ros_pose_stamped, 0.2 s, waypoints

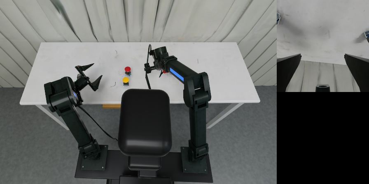R 522 -64 130, 53 17 -83, -31 95 0, 83. L 430 278 201, 77 -64 1, -37 -45 -81, 83. Camera -125 40 974, 48 0 -88, 2 -100 2
right_pose: {position: {x: 0.5225, y: -0.0636, z: 0.1298}, orientation: {x: -0.150, y: 0.945, z: 0.043, w: 0.288}}
right_gripper: {position: 0.0827}
left_pose: {position: {x: 0.4302, y: 0.2778, z: 0.2005}, orientation: {x: -0.480, y: 0.516, z: -0.704, w: 0.090}}
left_gripper: {position: 0.0828}

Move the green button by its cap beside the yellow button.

right_pose: {position: {x: 0.5339, y: -0.0967, z: 0.1314}, orientation: {x: -0.124, y: 0.947, z: 0.039, w: 0.293}}
right_gripper: {position: 0.0836}
left_pose: {position: {x: 0.4304, y: 0.2780, z: 0.2005}, orientation: {x: -0.481, y: 0.516, z: -0.703, w: 0.091}}
left_gripper: {position: 0.0838}
